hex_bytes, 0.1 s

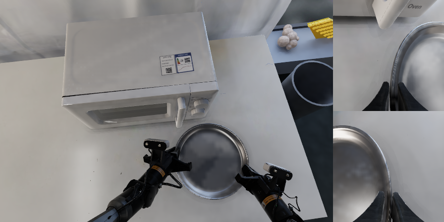R 267 732 58, -15 70 69, 87 43 -24, 8. L 30 734 120, 46 66 60, 88 -42 -21, 8. Camera 785, 0 94 34, 100 0 0

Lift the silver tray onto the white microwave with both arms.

7FE7FD7FB800800800FFF800800800800800800FFF
